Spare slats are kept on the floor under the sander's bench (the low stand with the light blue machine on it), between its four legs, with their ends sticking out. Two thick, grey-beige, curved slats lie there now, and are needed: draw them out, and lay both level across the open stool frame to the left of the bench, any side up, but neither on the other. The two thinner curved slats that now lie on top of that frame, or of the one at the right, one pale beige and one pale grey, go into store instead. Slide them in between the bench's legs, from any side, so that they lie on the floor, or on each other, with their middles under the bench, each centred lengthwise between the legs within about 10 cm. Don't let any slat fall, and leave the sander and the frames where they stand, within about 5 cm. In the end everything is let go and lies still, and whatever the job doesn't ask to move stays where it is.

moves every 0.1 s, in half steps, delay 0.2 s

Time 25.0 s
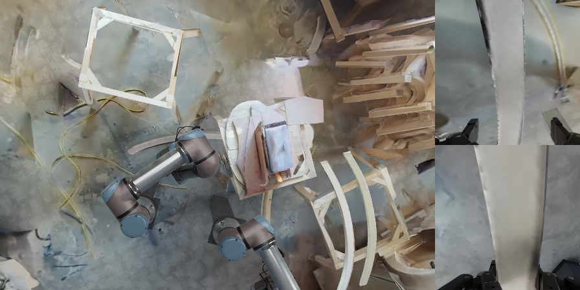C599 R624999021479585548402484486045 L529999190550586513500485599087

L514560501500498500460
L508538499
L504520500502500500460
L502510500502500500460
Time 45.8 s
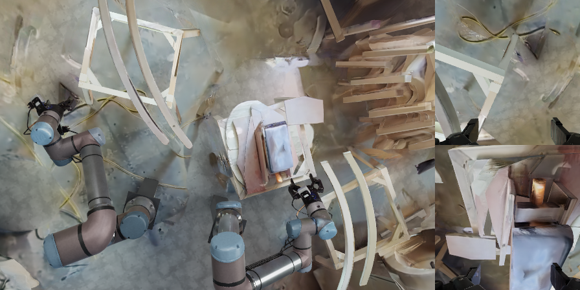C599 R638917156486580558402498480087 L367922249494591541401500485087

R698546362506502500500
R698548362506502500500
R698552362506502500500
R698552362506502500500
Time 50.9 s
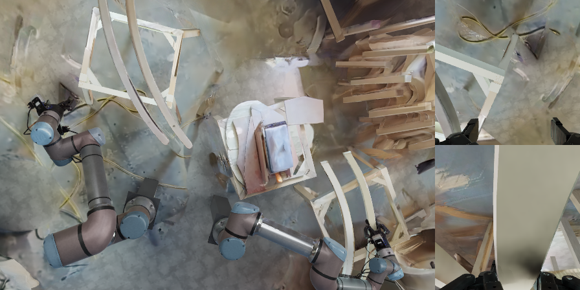C599 R756980079490572569401500486041 L367922249494591541401500485087

R438356499
R430372498
R428390498
R446424498
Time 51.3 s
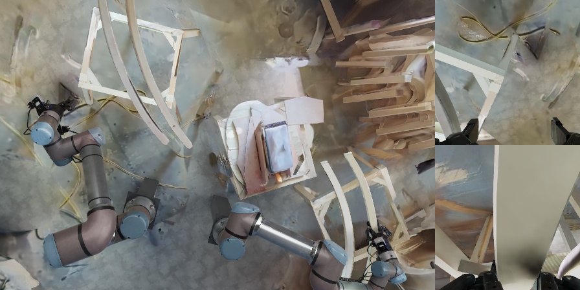C599 R752967079490572569401500486041 L367922249494591541401500485087

R464450497
R482470495
R492480497
R498488496
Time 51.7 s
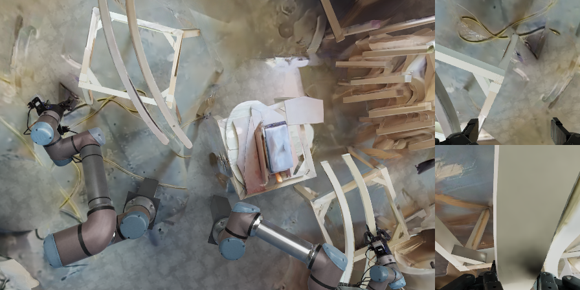C599 R745957079490572569401500486041 L367922249494591541401500485087

R502494498
R504500498
R504502500
R504504500
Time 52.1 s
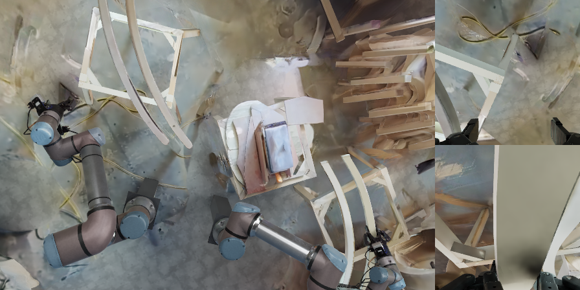C599 R743955079490572569401500486041 L367922249494591541401500485087

R504504500
R502506502
R500508502
R498506502
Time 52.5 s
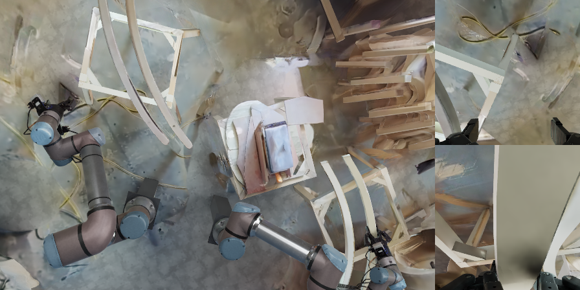C599 R744955079491572568401501486041 L367922249494591541401500485087

R498504502
hold
hold
hold
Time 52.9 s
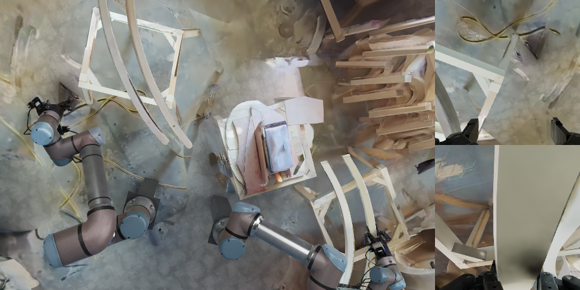C599 R744956079491572569401500486041 L367922249494591541401500485087

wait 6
R489494483
R477490468500498500490
R446484432500496500490
R420482400500494500490
R387482367500492500490
R363484340498492500490
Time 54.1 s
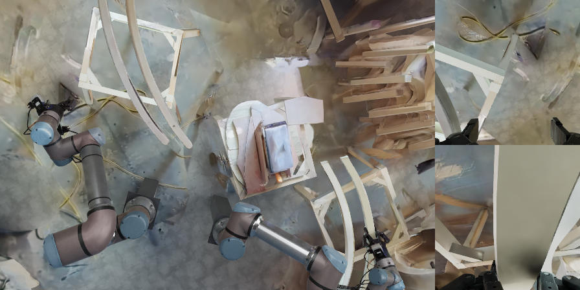C599 R741955076490572569401500485041 L367922249494591541401500485087

R344494326498490500490
R333504317498490500490
R325522317500490500490
R321538320500490500490
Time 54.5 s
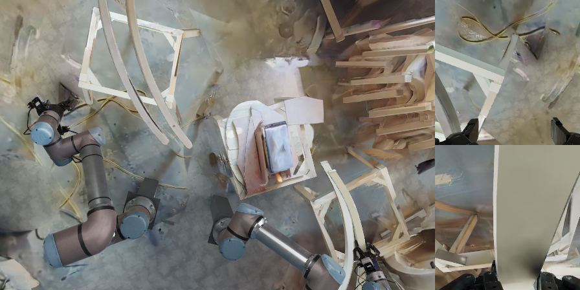C599 R727953058488572568402500482041 L367922249494591541401500485087

R322566330500490500490
R325588339500490502490
R330620359500492500490
R336646377500492500490
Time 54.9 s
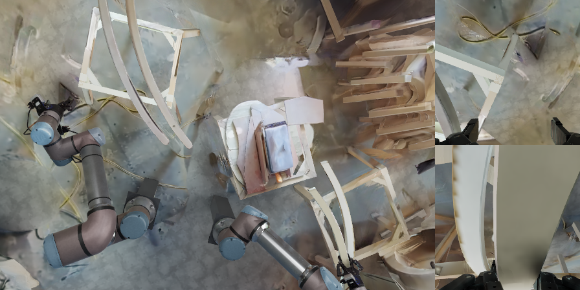C599 R706957037485573567402500478041 L367922249494591541401500485087

R344676410500494502490
R351696438
R360708479
R367714515
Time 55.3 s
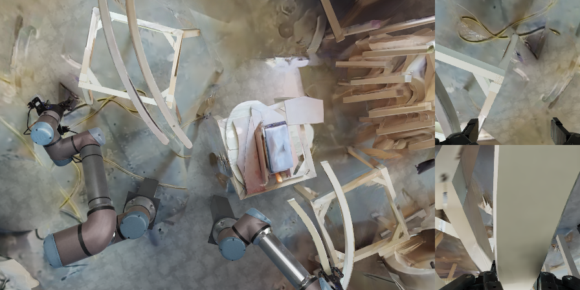C599 R689970022483573566403500475041 L367922249494591541401500485087

R376712558
R383706590
R391694623
R399684646502502500490
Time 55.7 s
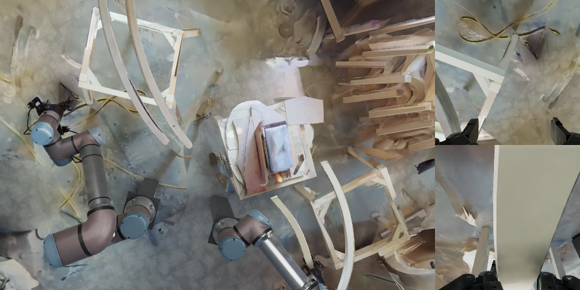C599 R671998021482573566403500474041 L367922249494591541401500485087

R409670670
R419660687502504500490
R430648702
R439638712500506500490
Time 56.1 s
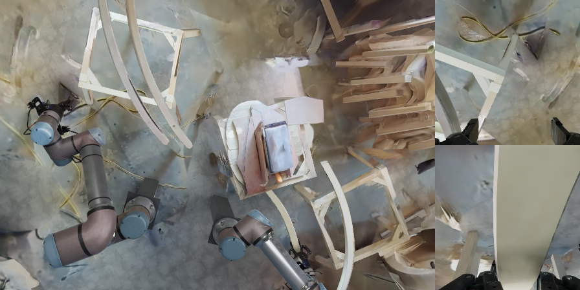C599 R660999034482573566403500474041 L367922249494591541401500485087

R447628721
R452618727
R456608732500504502490
R459600738
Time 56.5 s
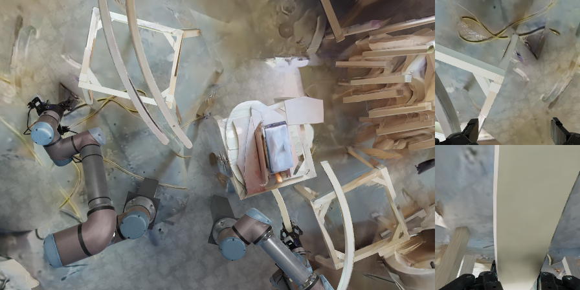C599 R652999062484573566403500476041 L367922249494591541401500485087

R459592740
R459586744502504502490
R457578742
R455572740
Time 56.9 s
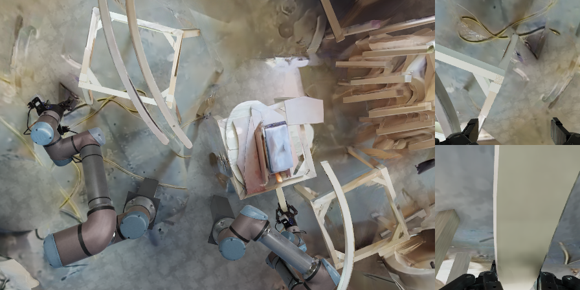C599 R648999089485573566403500478041 L367922249494591541401500485087

R452564731
R451558721
R454554704
R455550692
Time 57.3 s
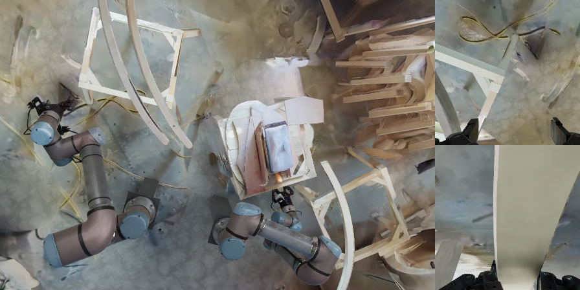C599 R644999118485573567402500479041 L367922249494591541401500485087

R458548676
R461546664
R464544649
R465542639
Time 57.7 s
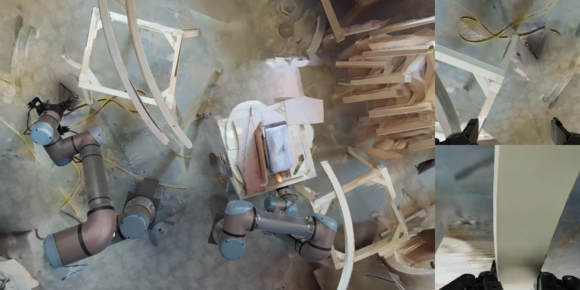C599 R640999141485573567402500479041 L367922249494591541401500485087

R468540621
R471540609
R475536588
R478532572
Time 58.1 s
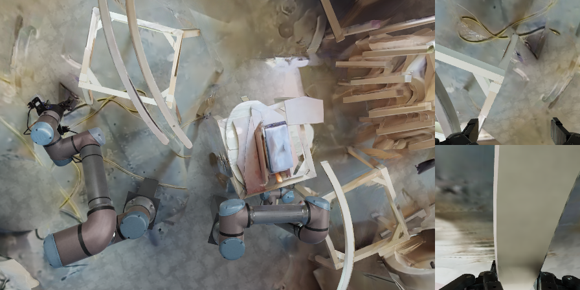C599 R636999158485573567402500479041 L367922249494591541401500485087

R484524549
R488516531
R491510517
R495506508
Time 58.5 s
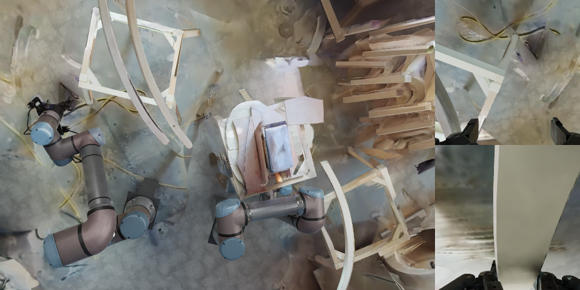C599 R634999167485573567402500479041 L367922249494591541401500485087

R494504502
R496504500
R496502500
hold
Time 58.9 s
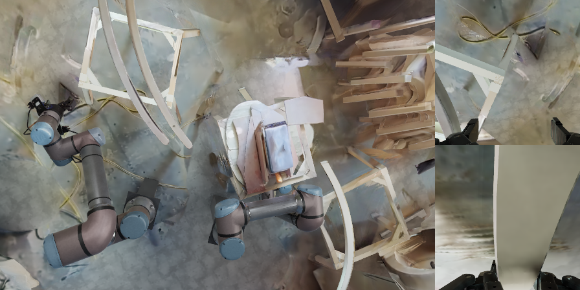C599 R633999169485572567402500479041 L367922249494591541401500485087

hold
hold
hold
R502500498500500500533
R502500498500500500533
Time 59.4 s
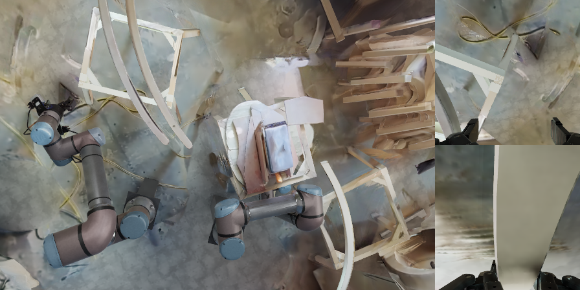C599 R633999169485572567402500479041 L367922249494591541401500485087

R502500498500500500533
R502498498500502500533
R505492484500502500527
R508486469500500500512
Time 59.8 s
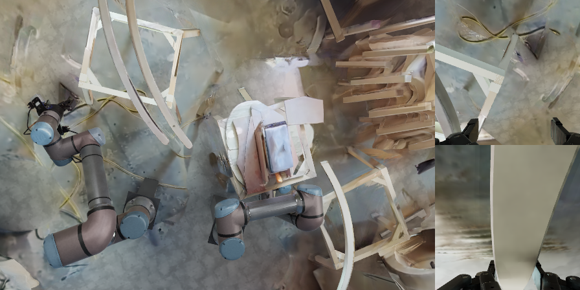C599 R633999169485572567402500479055 L367922249494591541401500485087

R515472441
R521462416
R528442377
R532426347
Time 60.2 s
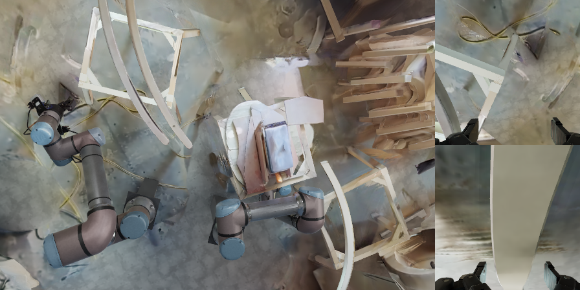C599 R633999167485572567402499479074 L367922249494591541401500485087

R536408323
R535396307500502500500
R532382301500502500514
R528372301502504500514
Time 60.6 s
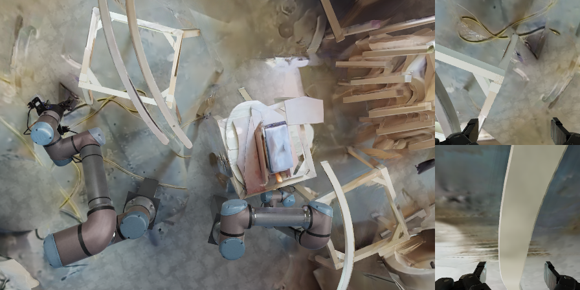C599 R637999149485572567402499479074 L367922249494591541401500485087

R519358308502504500514
R511346315502506500513
R504332327504508500500
R499320340504508500500
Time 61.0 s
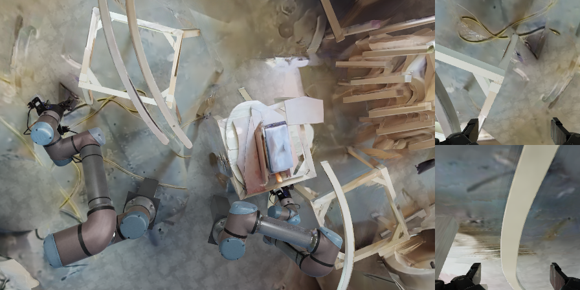C599 R641999128486572568402499480086 L367922249494591541401500485087

R500310352504510500500
R501302361504510500500
R514298370504510500500
R526296376504508500500
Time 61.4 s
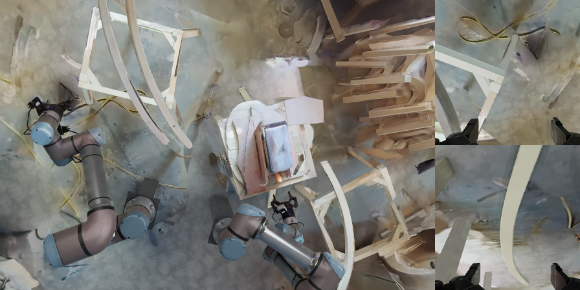C599 R642999105488571569401500484087 L367922249494591541401500485087

R547298382504506500500
R563300385504506500500
R586304391
R606310393
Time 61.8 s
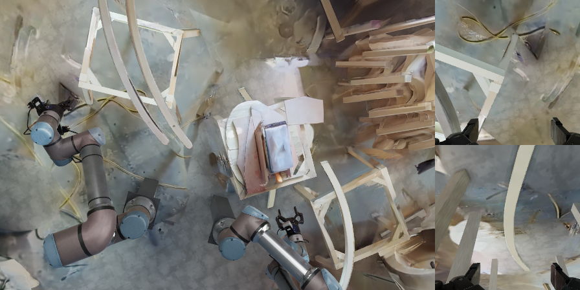C599 R644999091491570571401500487087 L367922249494591541401500485087

R626318400502502500500
R645326406502500500500
R662336415504498502500
R675344426
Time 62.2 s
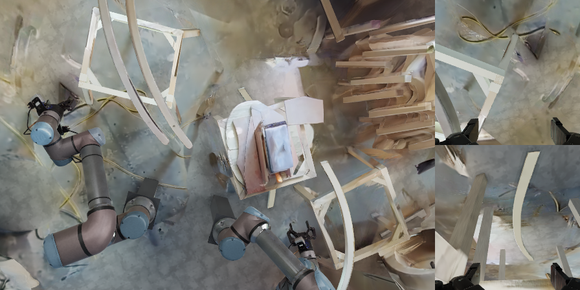C599 R657983077492569572401500489087 L367922249494591541401500485087

R683352433
R690356439502496500500
R692358443
R692362447504496500500
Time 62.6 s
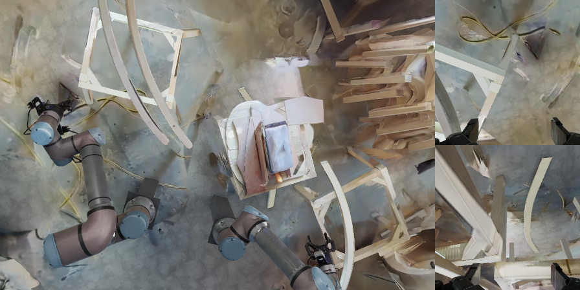C599 R674966068491568573401500489087 L367922249494591541401500485087

R693368451
R693376453504496502500
R677410460
R662444467
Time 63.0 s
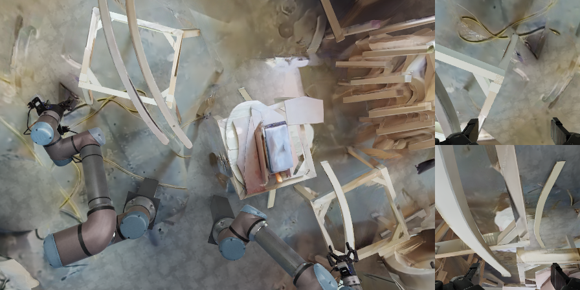C599 R697949060491567574401500487087 L367922249494591541401500485087

R629504480
R602552490502498500500
R566578499
R543588505
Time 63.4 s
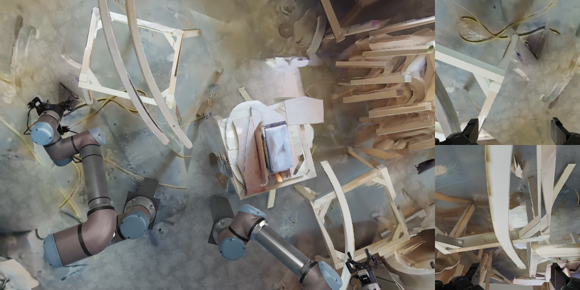C599 R718939055490566574401500486087 L367922249494591541401500485087

R523568506
R512548505
R506528506
R504514504
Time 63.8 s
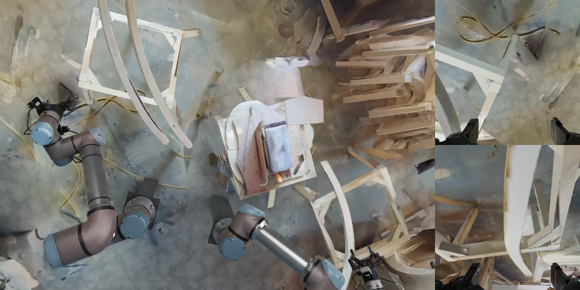C599 R726949055489565575401500486087 L367922249494591541401500485087

R504508504
R502504504
R502502504
hold
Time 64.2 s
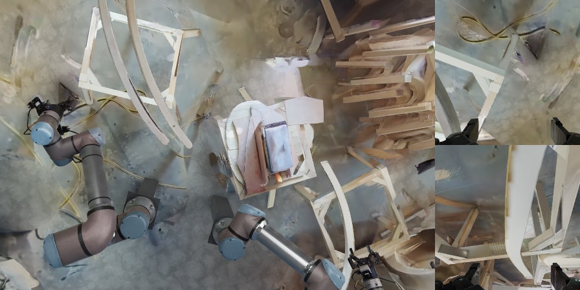C599 R727951055489565575401500486087 L367922249494591541401500485087

hold
hold
hold
hold
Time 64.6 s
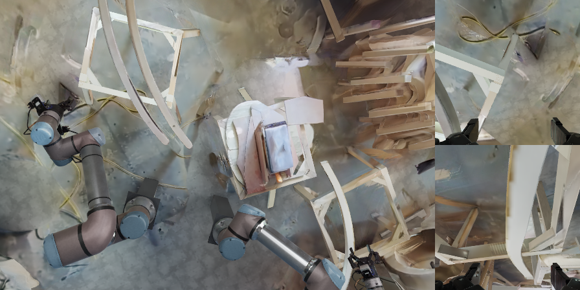C599 R727952055489565575401500486087 L367922249494591541401500485087

R498518500
R496536502
R494574504
R491608509
R491622511
R491628513
R493612513500500500460
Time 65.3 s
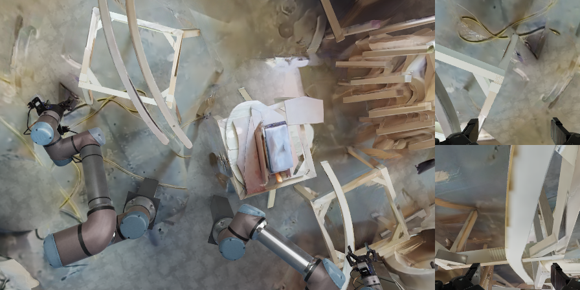C599 R727959056489566575401500486087 L367922249494591541401500485087

R495596510500500500460
R497566508500500500460
R496542506
R498522504500500500460
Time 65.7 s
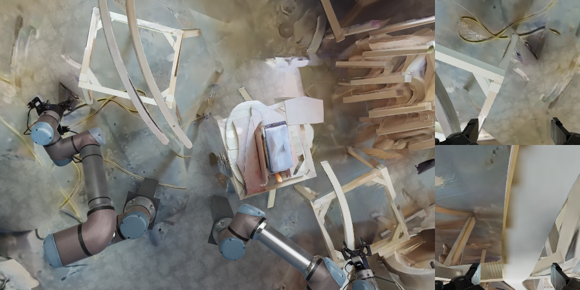C599 R726972057489566575401500486080 L367922249494591541401500485087

R498512502500500502460
R498506502500500502460
R498502502500500502460
R500502502500500500460
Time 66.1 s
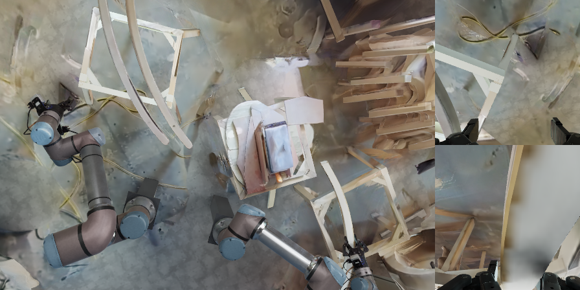C599 R726976057489566575401500486047 L367922249494591541401500485087

R498500500500500500460
R498486500500500500460
R498470500
R491436493
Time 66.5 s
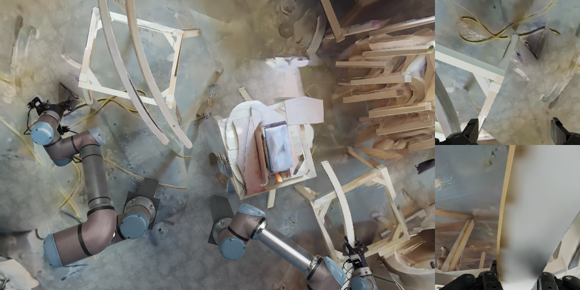C599 R726976057489566575401500486041 L367922249494591541401500485087

R487406485
R475378464
R461364445
R455380439
R455398437
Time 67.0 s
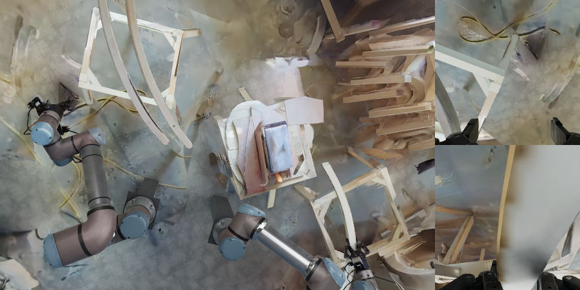C599 R724967056489565575401499486041 L367922249494591541401500485087

R466428453
R477454468
R486472481
R493482489
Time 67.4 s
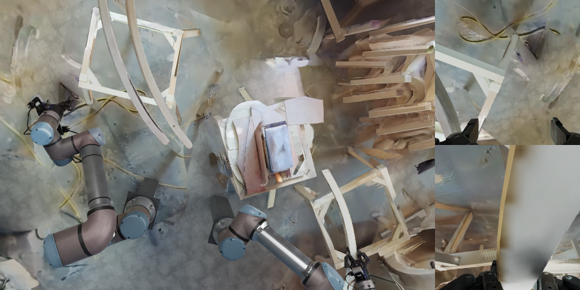C599 R719956050489565575401499486041 L367922249494591541401500485087

R496488494
R498490496
R500492496
R500494498
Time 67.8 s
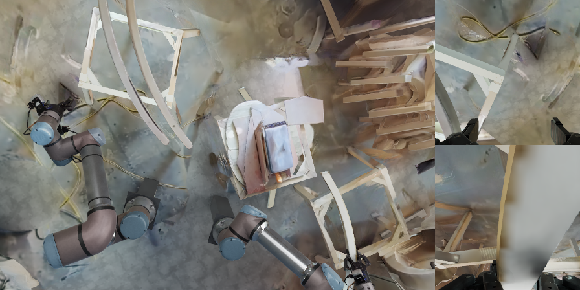C599 R718954048489565575401499486041 L367922249494591541401500485087

hold
hold
hold
hold
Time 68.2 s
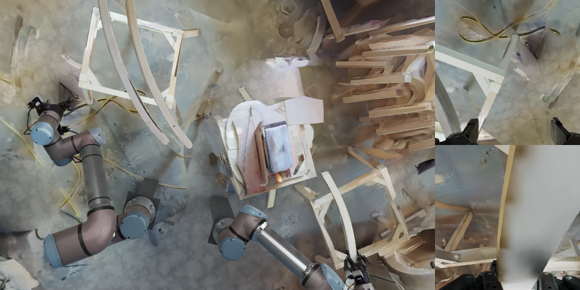C599 R718952048489566575401500486041 L367922249494591541401500485087

hold
R489500483
R477496466500496500490
R450496426498494500490
R427494391498490500490
R400510355496488498490
R380530331496486498490
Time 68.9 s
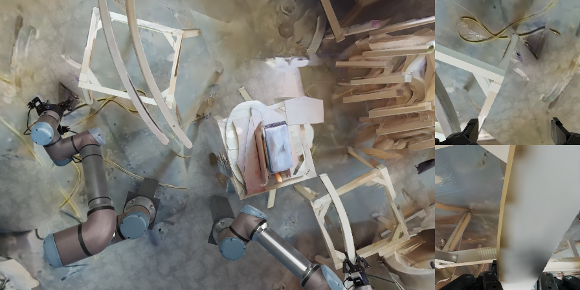C599 R716953045488566575401499485041 L367922249494591541401500485087

R366570332496486498490
R359606339496486498490
R359652373498488500490
R364684401498488500490
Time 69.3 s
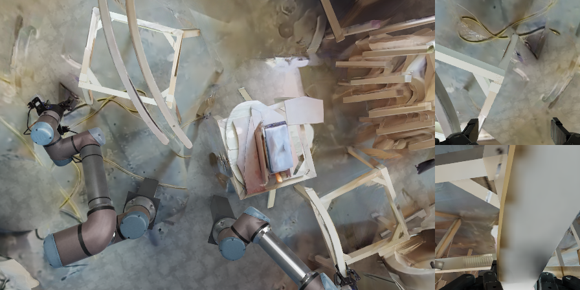C599 R702955025485567572402500479041 L367922249494591541401500485087

R369706446500490500490
R374720484500492500490
R380722530
R383720566
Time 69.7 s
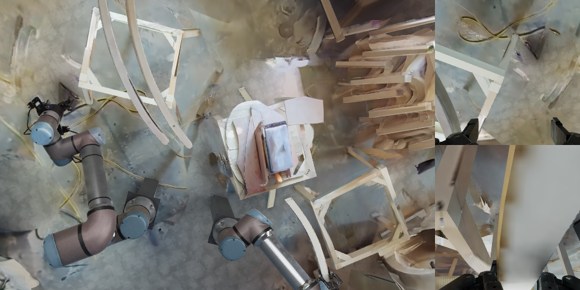C599 R686975012481568571403500475041 L367922249494591541401500485087

R386708601
R386698627
R388684649
R389672665
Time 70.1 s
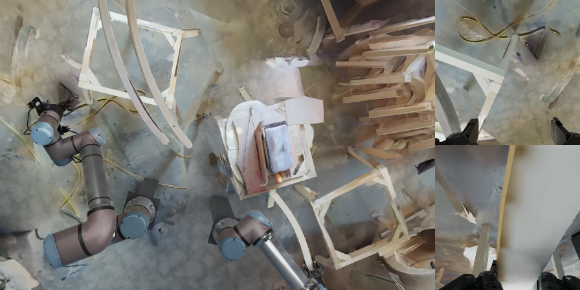C599 R672999018480568570404500473041 L367922249494591541401500485087

R388658681
R389646693500502502490
R390634703
R388624710
